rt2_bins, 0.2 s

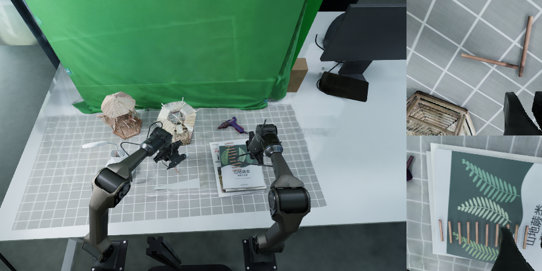R 357 -288 140, 14 1 -99, -97 -19 -14, 30. L 381 70 61, 11 -5 -99, -59 80 -11, 19. Camera -111 -49 1025, 54 -3 -84, -2 -100 2

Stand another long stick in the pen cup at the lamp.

0 128 128 128 128 128 128 179 128 128 128 127 127 129 205
